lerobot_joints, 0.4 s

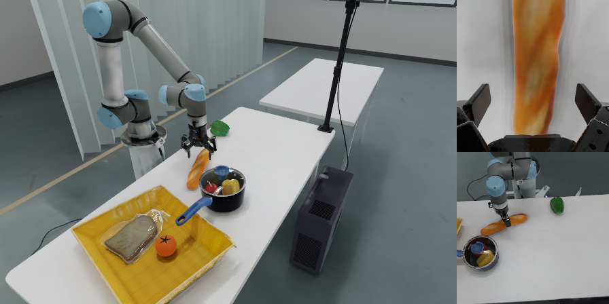R joints 124 -99 -124 -46 90 71, 452 144 57, 0 0 -100, -59 -81 0, 89. Camera 1431 -243 763, -74 40 -54, 47 88 0
{"j1.pos": 124.2, "j2.pos": -99.1, "j3.pos": -124.2, "j4.pos": -45.9, "j5.pos": 89.7, "j6.pos": 71.1, "grip.pos": 100}

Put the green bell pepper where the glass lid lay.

{"j1.pos": 138.1, "j2.pos": -88.9, "j3.pos": -127.5, "j4.pos": -53.0, "j5.pos": 89.9, "j6.pos": 58.8, "grip.pos": 100}
